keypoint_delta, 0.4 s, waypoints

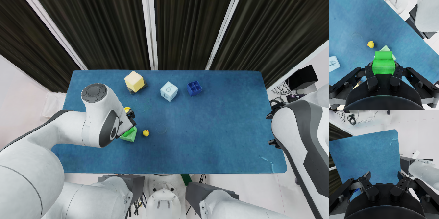R 379 564 145, 0 100 0, -15 0 -99, 85. L -188 719 203, 1 100 -1, -78 0 -63, 60. Camera 851, 0 93 37, 100 0 0

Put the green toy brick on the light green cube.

R500500500 L498517497526500523464502473
